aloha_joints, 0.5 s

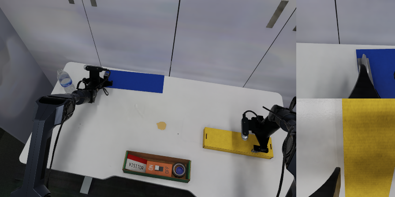R joints -12 138 -91 2 45 -104, 426 -394 85, 0 0 -100, 100 2 0, 99. L joints 3 155 -98 -2 -25 2, 629 344 79, 87 6 -50, 7 -100 0, 40. Camera 17 -16 958, 51 10 -85, 19 -98 0
[0.045, 2.709, -1.718, -0.036, -0.440, 0.042, 0.40, -0.218, 2.405, -1.580, 0.027, 0.790, -1.815, 0.99]

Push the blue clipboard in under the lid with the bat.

[0.047, 2.881, -1.958, -0.034, -0.375, 0.043, 0.40, -0.242, 2.402, -1.349, 0.145, 0.399, -1.946, 1.00]
